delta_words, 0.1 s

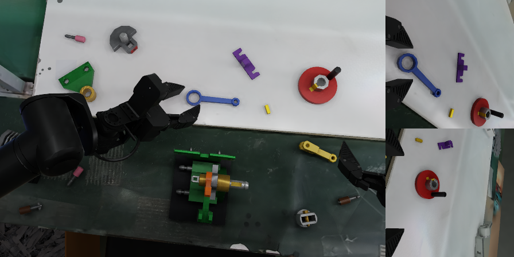R 358 777 133, -16 60 78, 98 0 20, 108. L -13 851 227, 55 70 44, 63 0 -78, 51. Camera 893, 0 98 19, 100 0 0

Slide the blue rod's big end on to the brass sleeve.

L right 7 down 7 away 6 tipaway 0 open 1
